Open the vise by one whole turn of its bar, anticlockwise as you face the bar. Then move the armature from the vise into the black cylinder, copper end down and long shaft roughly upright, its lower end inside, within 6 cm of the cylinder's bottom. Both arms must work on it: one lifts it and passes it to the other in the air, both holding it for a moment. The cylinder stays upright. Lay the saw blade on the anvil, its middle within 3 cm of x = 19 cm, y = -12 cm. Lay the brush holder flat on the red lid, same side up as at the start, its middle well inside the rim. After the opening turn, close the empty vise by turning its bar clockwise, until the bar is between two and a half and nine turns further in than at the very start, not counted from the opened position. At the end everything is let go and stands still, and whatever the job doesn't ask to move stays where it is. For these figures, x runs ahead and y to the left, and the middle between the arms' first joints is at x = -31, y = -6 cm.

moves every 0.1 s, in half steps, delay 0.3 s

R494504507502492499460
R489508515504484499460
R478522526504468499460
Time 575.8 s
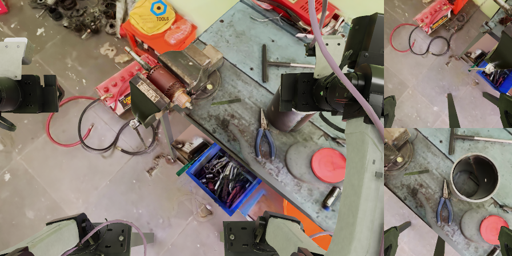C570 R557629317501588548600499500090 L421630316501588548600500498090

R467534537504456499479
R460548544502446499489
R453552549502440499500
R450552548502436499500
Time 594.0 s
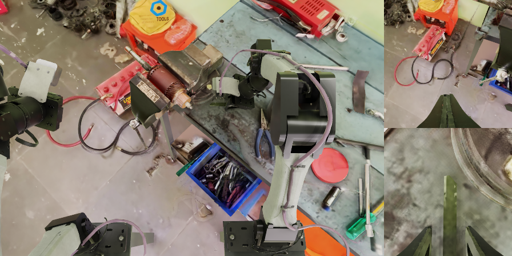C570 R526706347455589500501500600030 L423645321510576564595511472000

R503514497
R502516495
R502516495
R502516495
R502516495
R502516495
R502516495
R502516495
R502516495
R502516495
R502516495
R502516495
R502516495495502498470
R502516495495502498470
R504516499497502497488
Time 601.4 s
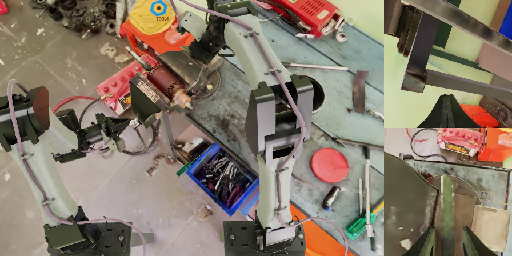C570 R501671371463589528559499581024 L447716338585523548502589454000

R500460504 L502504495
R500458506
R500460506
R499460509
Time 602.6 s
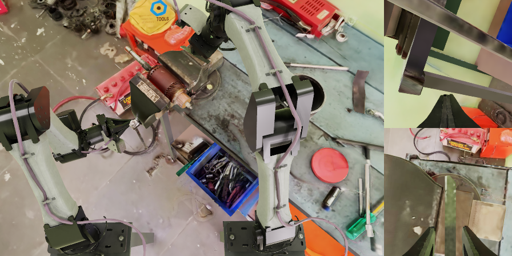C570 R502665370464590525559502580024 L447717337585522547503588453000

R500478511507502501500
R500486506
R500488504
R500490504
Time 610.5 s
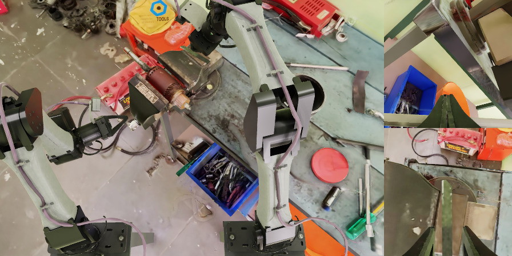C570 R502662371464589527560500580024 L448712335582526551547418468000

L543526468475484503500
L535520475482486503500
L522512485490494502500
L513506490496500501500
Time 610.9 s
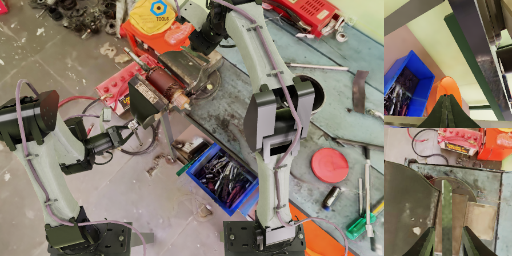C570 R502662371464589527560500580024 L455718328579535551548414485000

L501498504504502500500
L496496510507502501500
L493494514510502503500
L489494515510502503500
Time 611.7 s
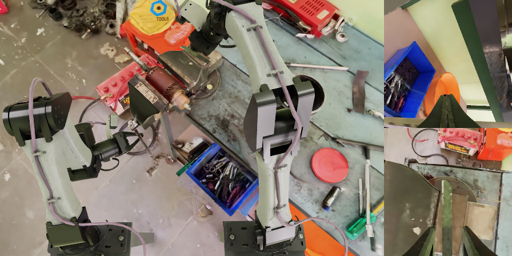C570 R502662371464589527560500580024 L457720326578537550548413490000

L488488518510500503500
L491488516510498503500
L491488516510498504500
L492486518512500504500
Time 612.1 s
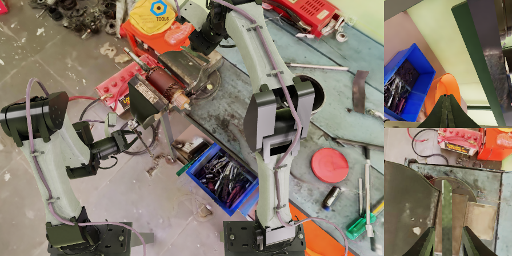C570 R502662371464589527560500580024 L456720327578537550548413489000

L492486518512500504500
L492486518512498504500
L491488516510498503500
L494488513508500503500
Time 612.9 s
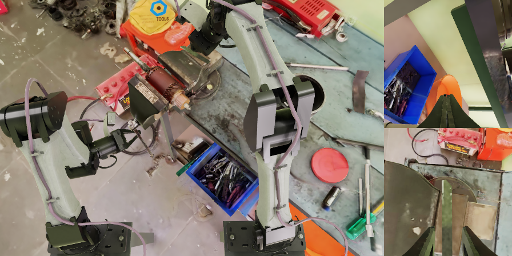C570 R502662371464589527560500580024 L455720328578536552549414486000

L501496502
hold
hold
hold
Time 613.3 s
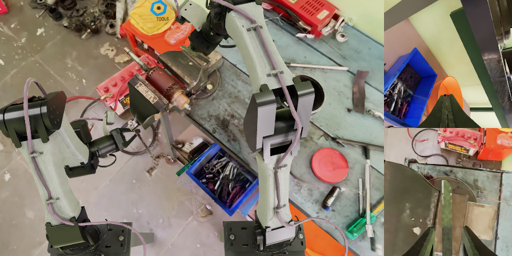C570 R502662371464589527560500580024 L455719329577536552550414485000

R503484497502500506526 L497496499499502496500
R503470492506502510526 L493492499497504493500
R514432477514502518514 L472470516493504481540
R521390466521504526500 L455450529485502469540
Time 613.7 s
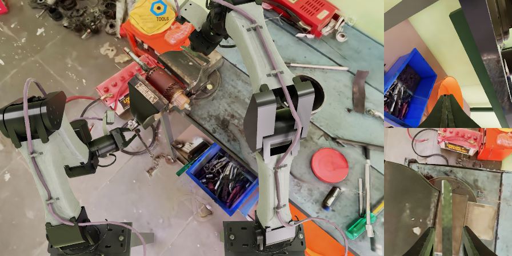C570 R502662371464589527560500580036 L455719329578535552549414484000

R532354461528506532500 L442430543480498461535
R536338460531506535500 L441422545473496455511
R535352458531504535500 L450418546471496454505
R532370457529504536500 L456416552473496455500
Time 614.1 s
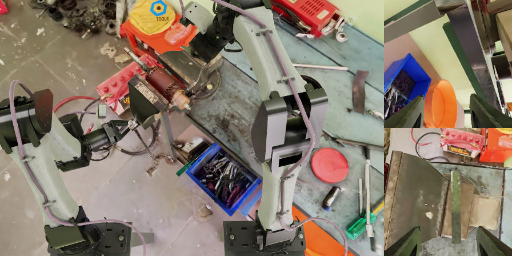C570 R505656366459586530561501579050 L448712335580528553543411483042

R531402459529502534500 L480420551475496460500
R532422461529502534500 L499424550480496467500
R531442459528500532500 L518422549484496470500
R529450460525500531500 L528418553486496471500
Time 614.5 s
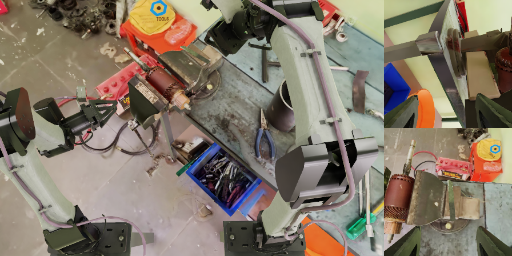C570 R513632358449573546565498576050 L439699345582516555526404489050

R517458474522498523500 L527432545489496478500
R516460476522496523500 L525432550491494482500
R517462474522496523500 L524432555491490482500
R521468472519498520500 L522436556493490483500
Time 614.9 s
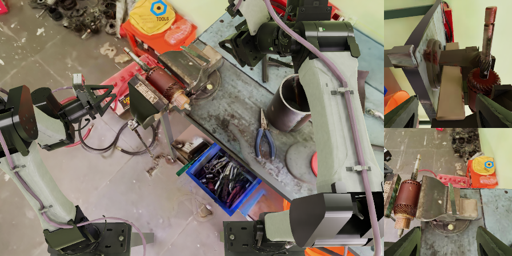C570 R521625348442560555568499573050 L442687352584507554511401497050

R526460464522500523500 L535444559497490486500
R529454458525498524500 L540454562497490488500
R536456449526498528500 L549468562497490493500
R537454446526498528500 L552482561498490494500
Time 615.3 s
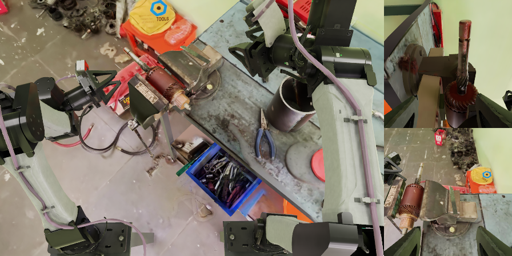C570 R524623343438551560569499572050 L445679357584504554505400499050

R518462465522496522500 L533496545496490495500
R513464469521494520500 L527506541492490497500
R515468473518494519500 L524518538490490497500
R520472468516494519500 L525520540490490497500
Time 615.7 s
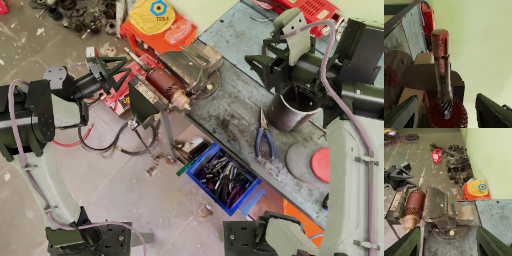C570 R533619334436536568573500569050 L456672365585500553502400496050

R515474479514496514500 L522524532490492497500
R510476481513494512500 L517530526488492496500
R509482484511496511500 L511534522488492496500
R513488484508498510500 L509532522488492498500
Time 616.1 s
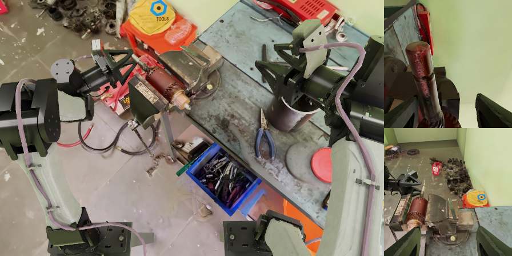C570 R536616329434526570573501568050 L459671369584499554502400495050

R512488487507498508500 L511530522488494498500
R510486487507498508500 L510530520490494497500
R511490489507498506500 L509530518490494497500
R510494492506500504500 L507532517490494497500
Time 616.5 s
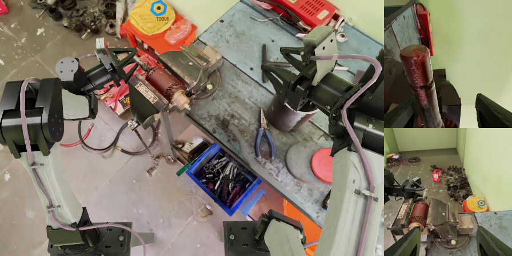C570 R538615327433521571573501568050 L461671370584499554502400496050

R510496494503502503500 L504528516490494497500
R507498495 L502526516490494497500
R506496498 L501528514490494497500
R502496499 L501528514490494497500
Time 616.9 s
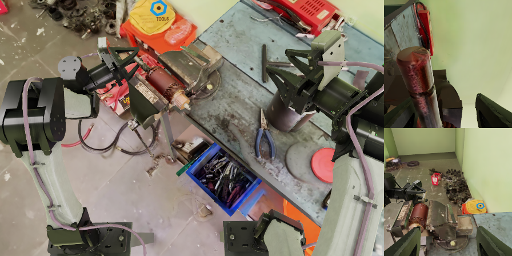C570 R540614325434519573574501567050 L462671370584499554502400496050

L501528514490494497500
L502526510491494499500
L500516506494496500500
L500506504
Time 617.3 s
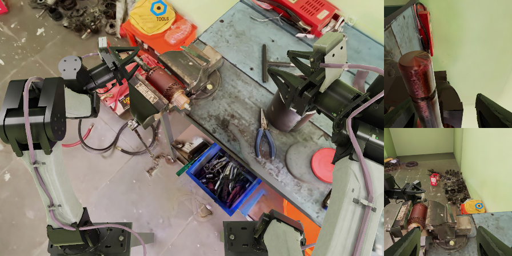C570 R540614325434519573575501567050 L462672371584499555502400497050

hold
hold
hold
hold
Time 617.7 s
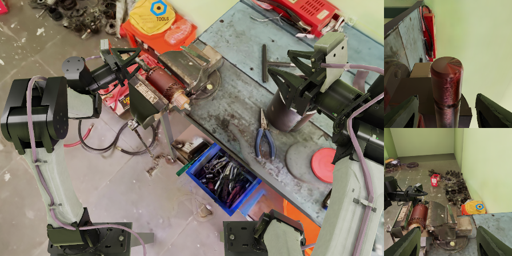C570 R540614325434518573574501567050 L462675372583501556501400500050

R501504502
R501504502
R501504502
hold
hold
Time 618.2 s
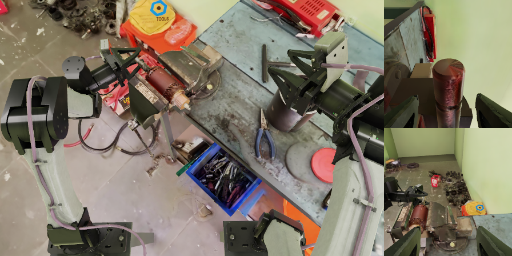C570 R540613325434517573574501567050 L462675372582501557501400501050

hold
hold
L499498498502500499460
L499498498502500499460
L500498500500500500470
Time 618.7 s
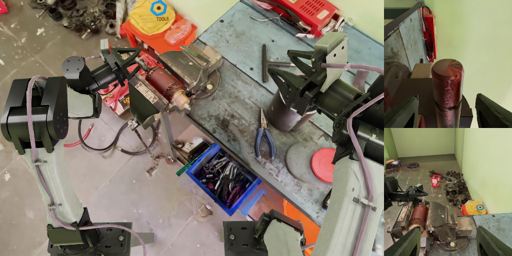C570 R540614325434517573574502567050 L462675372582501557502400500050

L499500498499500498486
L500500500499500498486
L500500500499500498486
hold
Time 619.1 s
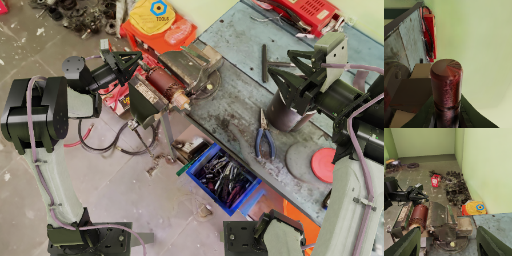C570 R540614325434517573574502567050 L462675372582501557502400500015

hold
hold
hold
L500468500506500498490
L499436503509500496490
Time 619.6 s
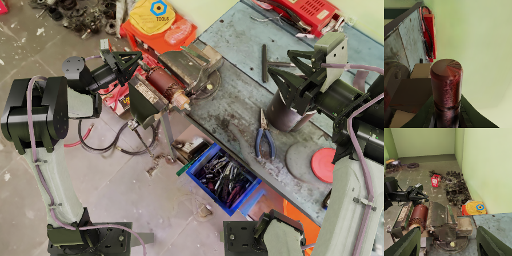C570 R540614325434517573574502567050 L462675372582501557501400500015

L499428503512500497490
L500418504514500497490
L501420504514500497490
L500420504514500497490
L501420502514500497490
L501420502514500497490
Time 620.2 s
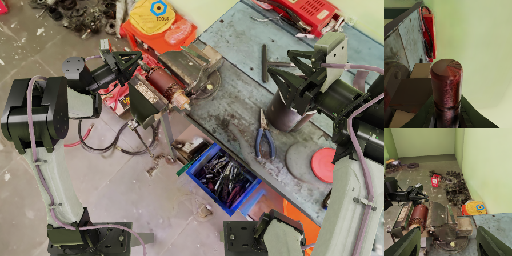C570 R540614325434517573574502567050 L462675372582501557501400500015

L501420502514500497490
L501420502514502497490
L501420502516500496490
L501422502516500496490
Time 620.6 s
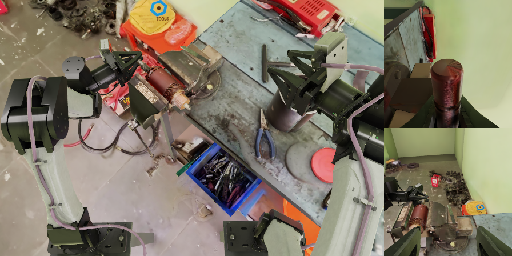C570 R540614325434517573574502567050 L462675372582501557501400500015

L502418499522500502490
L505418496526502507490
L509408490534502514490
L512404487537504517490
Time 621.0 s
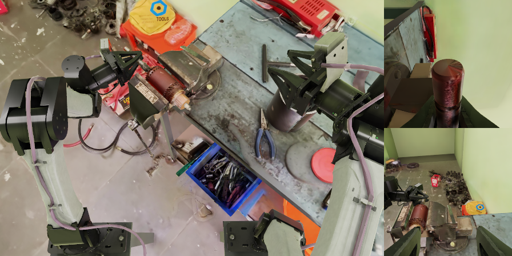C570 R540614325434518573574502567050 L462673372583502556503400498015

L514398481543502522490
L518394480546502523490
L519394477546502524490
L519392477548502524490
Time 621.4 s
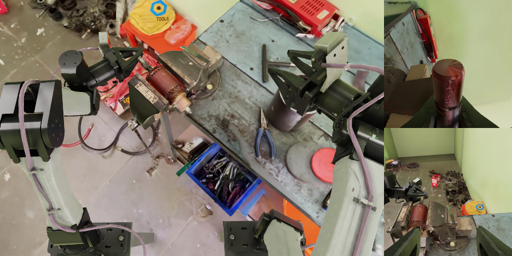C570 R540614325434518573574502567050 L464666370583503555515403483015

L520390475553500524490
L520386475555498523490
L520380475558498522490
L519374477563498522490
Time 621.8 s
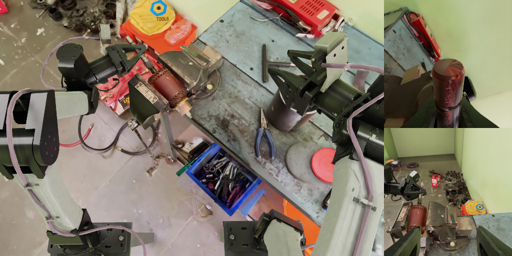C570 R540614325434518573574502567050 L468660367584505554527410466015

L519368477569496522490
L518360475575496521490
L516356476573496516490
L513352480571498510490
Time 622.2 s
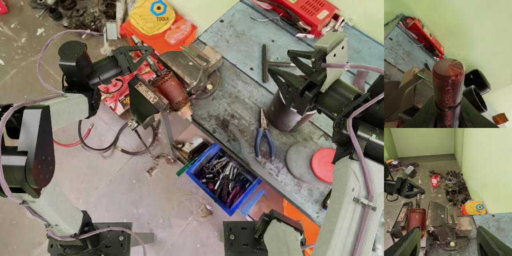C570 R540614325434518573574502567050 L473654361583509555541424450015

L506358489562498503490
L500362494557500497490
L495362498553502494490
L493362499553502492490
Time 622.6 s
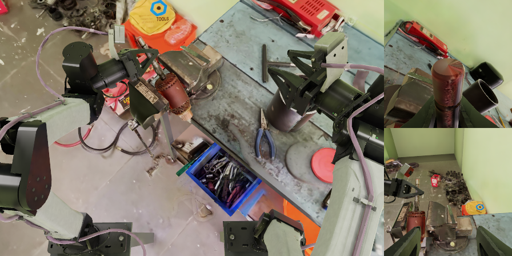C570 R540614325434518573574502567050 L477652358582512556548434443015

L494362500553502492490
L494362500553502492490
L493362499555502491490
L493362499553504492490
L496368500551504493490
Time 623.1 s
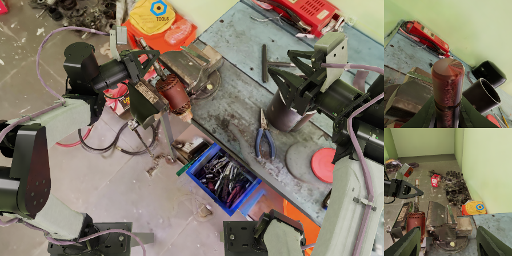C570 R540614325434518573574502567050 L477652357581513557550435443015

L500380500548504491490
L506398500542508492490
L512414497538508493490
L514430497534508493490
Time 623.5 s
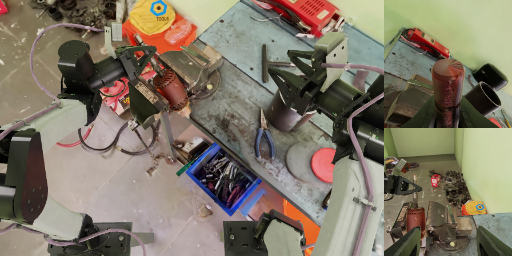C570 R540614325434518573574502567050 L475646358580509559552439440015

L511440496530506494490
L508448499528502495490
L503452503529498497490
L500452506531496496490
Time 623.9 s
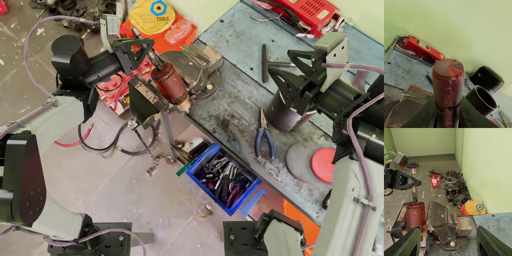C570 R540614325434518573574502567050 L475641358582506557548441436015

L499452507531494496490
L497452508531494496490
L497454508529494497490
L496454506530496499490
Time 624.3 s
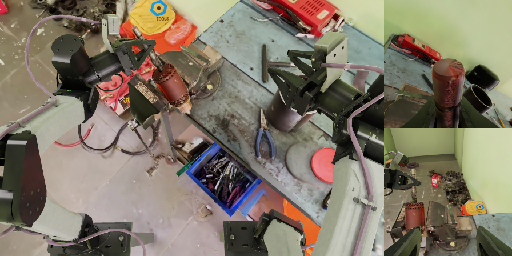C570 R540614325434518573574502567050 L476641357583505555546440435015

L497456503530496499490
L497454503530498499490
L499456503530498499490
L500466500522498502490
